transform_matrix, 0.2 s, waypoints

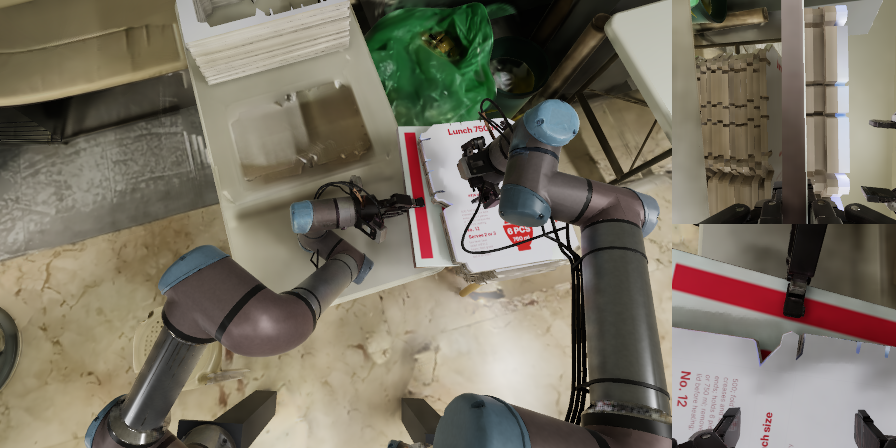R 663 -301 194, 6 12 -99, 94 32 9, 87. L 630 -196 116, 19 -96 -18, 3 -18 98, 17. Camera 325 -28 1036, 26 4 -96, 4 -100 -3
right matrix: -0.329 0.943 0.057 0.663 0.940 0.321 0.118 -0.301 0.093 0.093 -0.991 0.194; gripper: 0.087
left matrix: 0.980 0.030 0.195 0.630 0.197 -0.181 -0.964 -0.196 0.006 0.983 -0.183 0.116; gripper: 0.017

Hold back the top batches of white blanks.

right matrix: -0.345 0.939 -0.006 0.621 0.931 0.343 0.126 -0.225 0.120 0.038 -0.992 0.186; gripper: 0.088
left matrix: 0.980 0.024 0.197 0.631 0.198 -0.178 -0.964 -0.195 0.012 0.984 -0.179 0.121; gripper: 0.000
